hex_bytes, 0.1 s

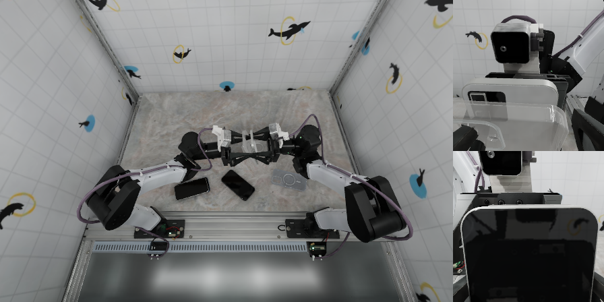R 64 599 361, -100 -3 2, 2 0 100, 75. L 52 574 344, 99 -11 4, 4 -2 -100, 66. Camera 852, -3 87 49, 100 4 0

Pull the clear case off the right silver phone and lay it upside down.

7FF7F380580E7FF801A107ED7D97F08317FB7EDB7C
